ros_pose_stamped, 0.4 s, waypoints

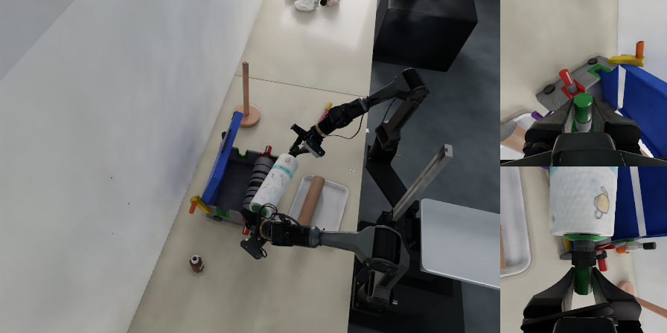R 337 -152 149, 57 22 -79, 82 -24 52, 23. L 424 200 181, 47 -37 -80, 78 -25 57, 23. Camera 316 639 1234, 13 -52 -84, -97 -25 0
right_pose: {position: {x: 0.3375, y: -0.1522, z: 0.1488}, orientation: {x: 0.725, y: 0.608, z: 0.306, w: 0.105}}
right_gripper: {position: 0.0225}
left_pose: {position: {x: 0.4241, y: 0.2002, z: 0.1814}, orientation: {x: 0.783, y: 0.536, z: 0.094, w: 0.300}}
left_gripper: {position: 0.0229}

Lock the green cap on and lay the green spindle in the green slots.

right_pose: {position: {x: 0.4854, y: -0.1819, z: 0.1624}, orientation: {x: 0.636, y: 0.701, z: 0.301, w: 0.116}}
right_gripper: {position: 0.0000}
left_pose: {position: {x: 0.4870, y: 0.1813, z: 0.1595}, orientation: {x: 0.691, y: 0.626, z: 0.121, w: 0.340}}
left_gripper: {position: 0.0000}
